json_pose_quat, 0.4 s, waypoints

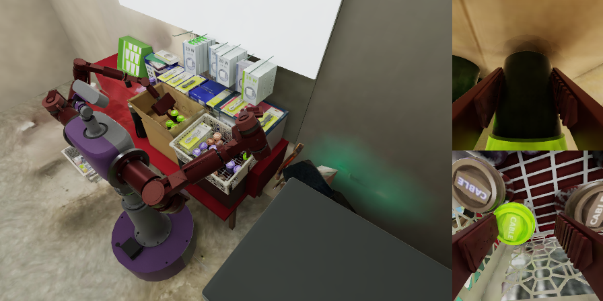R 555 -336 106, 7 -6 -100, 26 96 -4, 55. L 553 262 39, 14 -62 -77, 97 22 0, 42. Camera -185 -802 1137, 50 41 -76, 63 -77 0
{"right": {"position": [0.555, -0.336, 0.106], "rotation": [0.041, 0.132, 0.990, -0.024], "gripper": 0.055}, "left": {"position": [0.553, 0.262, 0.039], "rotation": [0.267, 0.586, 0.735, -0.212], "gripper": 0.042}}

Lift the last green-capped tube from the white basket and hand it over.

{"right": {"position": [0.557, -0.354, 0.106], "rotation": [0.046, 0.135, 0.990, 0.002]}, "left": {"position": [0.551, 0.261, 0.037], "rotation": [0.268, 0.587, 0.733, -0.214], "gripper": 0.035}}
